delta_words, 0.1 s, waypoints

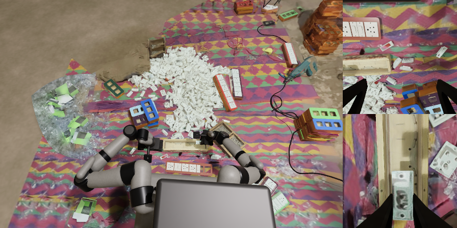R 211 1344 557, -38 93 1, 1 0 100, 23. L -112 1157 438, 1 100 1, -100 1 8, 89. Camera 1434, 0 86 50, 100 0 0

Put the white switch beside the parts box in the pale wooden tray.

R left 2 down 23 away 4 tipaway 0 close 11
